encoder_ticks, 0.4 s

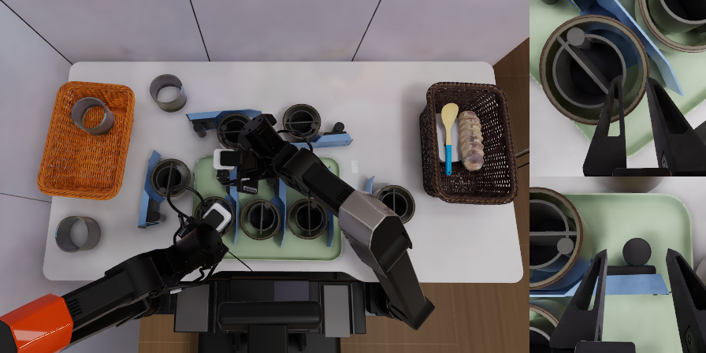R joints 46 128 -111 34 30 -35, 301 101 101, -1 73 -69, 100 0 -1, 39. L joints -59 82 -52 28 13 -15, 177 112 100, 40 -32 -86, -64 -77 -1, 17. Camera 145 4 847, 20 1 -98, 1 -100 -1
2572,3508,787,2438,2387,1654,39,1374,2976,1455,2369,2198,1872,17

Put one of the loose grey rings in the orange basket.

2541,3350,967,2417,2336,1702,45,1427,2871,1497,2441,2243,1781,30
